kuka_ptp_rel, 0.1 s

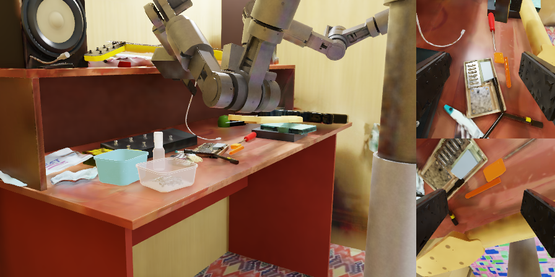R joints 158 -96 -122 -52 45 107 56, 524 -44 153, -4 27 -96, -34 -91 -24, 66. L joints -114 -90 110 -103 -50 89 42, 540 123 199, 15 -78 -61, -98 -19 -1, 63. Camera -222 1051 285, 62 -77 -19, -78 -63 0

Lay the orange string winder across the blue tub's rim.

R: PTP_REL {A1 -0.27, A2 -0.59, A3 -1.06, A4 1.45, A5 -0.66, A6 -1.61, A7 -4.50}
R: GRIP(65.9)
L: GRIP(63.9)
